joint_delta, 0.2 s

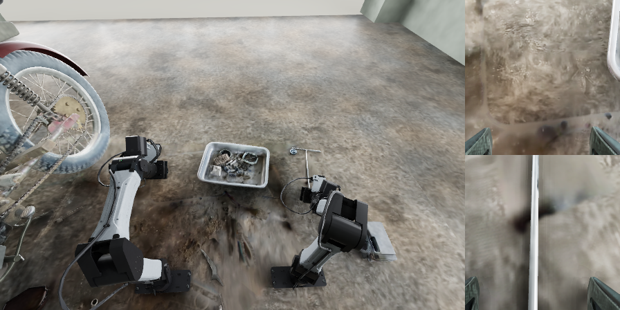R joints -28 99 33 21 -12 -11, 355 -400 15, 71 -13 -69, -19 -98 -1, 72. L joints 6 83 80 -57 4 6, 357 283 228, 52 -1 -86, -1 -100 1, 63. Camera -101 -7 892, 62 -2 -78, -3 -100 -1

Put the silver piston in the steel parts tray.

R500446517430503504501 L500500500500500500499
